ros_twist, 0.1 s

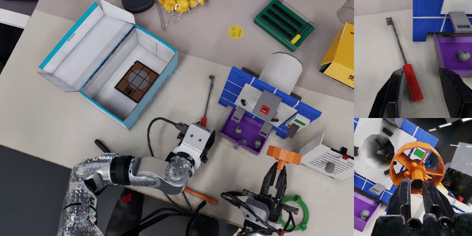R 295 -159 145, 97 7 23, -6 -85 52, 13. L 341 19 52, 87 -13 -48, -15 -99 0, 37. Camera 140 12 807, 25 11 -96, 39 -92 0

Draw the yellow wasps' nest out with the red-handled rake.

right_twist: {linear: {x: 0.000, y: 0.000, z: 0.000}, angular: {x: 0.00, y: 0.00, z: 0.00}}
right_gripper: {position: 0.000}
left_twist: {linear: {x: 0.001, y: 0.039, z: -0.004}, angular: {x: 0.01, y: -0.02, z: 0.46}}
left_gripper: {position: 0.038}
